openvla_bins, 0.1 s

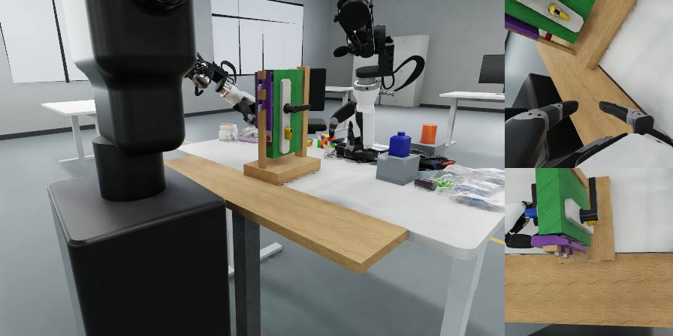R 211 -70 820, -59 43 68, 72 67 20, 22, tips -3 114 203, -4 158 209, -13 120 143, -34 125 145, -52 130 146. L 33 -138 1077, 44 86 -28, 74 -16 65, 10, tips 11 121 204, 12 152 207, 20 120 144, 41 126 145, 59 131 145. Camera 348, -1 -95 -30

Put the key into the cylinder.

128 128 128 128 128 128 64 128 128 128 128 128 128 128 128 128 128 128 128 128 128 128 128 128 127 120 126 136 0 128 128 128 128 128 128 128 128 128 128 128 128 128 128 128
